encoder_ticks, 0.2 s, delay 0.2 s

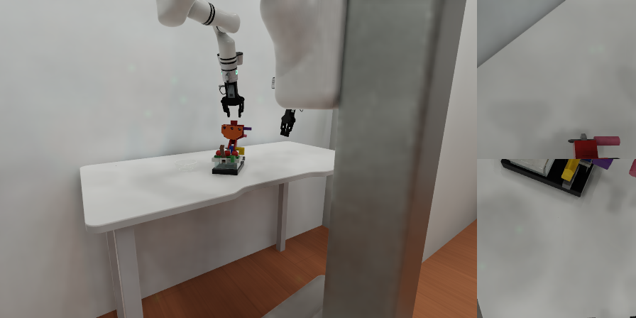R joints 44 62 -146 -102 81 54 -15, 290 -203 129, 7 20 -98, 92 -38 -1, 33. L joints -72 -86 -44 -90 -67 63 150, 387 -7 211, 28 -32 -91, -74 -67 1, 38. Camera -428 576 273, 78 -58 -24, -60 -80 0
2554,2752,392,893,2966,2658,1882,33,1227,1067,1552,1028,1287,2770,3752,38

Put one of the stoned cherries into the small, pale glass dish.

2554,2752,392,893,2966,2658,1882,34,1225,1080,1546,1008,1284,2786,3720,38
